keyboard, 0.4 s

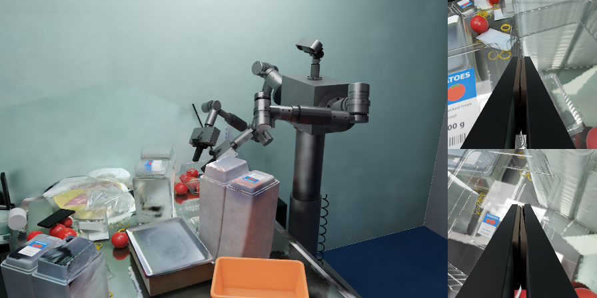R -132 713 1812, -32 72 -62, -70 26 67, 0. L -86 718 1705, -77 62 -11, -9 7 99, 0. Camera 969, 0 34 94, 100 0 0

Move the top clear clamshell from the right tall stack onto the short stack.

R> a5 f102 s2 q2 L> d2 f103 w1 q2
